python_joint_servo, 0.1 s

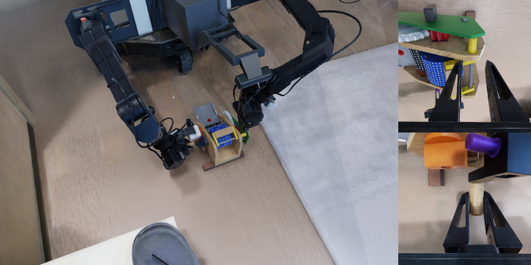R joints 16 103 -59 -22 23 -81, 253 -138 66, -14 61 -78, 98 -2 -19, 16. L joints -58 105 -84 4 55 -110, 328 41 195, 10 -1 -100, 100 -2 10, 23. Camera 806 -337 1129, -47 20 -86, 39 92 0
right.servo_j([0.287, 1.791, -1.038, -0.375, 0.409, -1.419])
right.gripper.move(0.016)
left.servo_j([-1.016, 1.826, -1.473, 0.063, 0.959, -1.918])
left.gripper.move(0.023)

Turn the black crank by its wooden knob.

right.servo_j([0.315, 1.709, -0.901, -0.423, 0.380, -1.407])
right.gripper.move(0.013)
left.gripper.move(0.024)
